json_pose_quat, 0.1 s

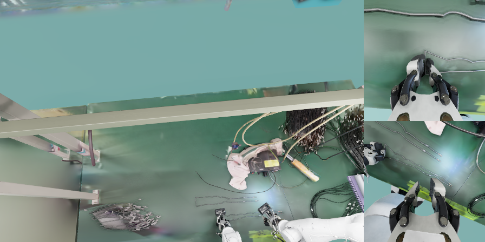R 278 -82 204, 34 16 -93, 41 -91 -1, 25. L 292 166 11, 43 1 -90, 1 -100 0, 2. Camera 427 423 1628, 37 -6 -93, -17 -99 0
{"right": {"position": [0.278, -0.082, 0.204], "rotation": [0.044, -0.960, -0.205, -0.184], "gripper": 0.025}, "left": {"position": [0.292, 0.166, 0.011], "rotation": [0.003, -0.975, -0.005, -0.221], "gripper": 0.002}}

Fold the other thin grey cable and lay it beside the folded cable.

{"right": {"gripper": 0.026}, "left": {"position": [0.294, 0.180, 0.016], "rotation": [0.001, -0.975, 0.005, -0.221], "gripper": 0.000}}
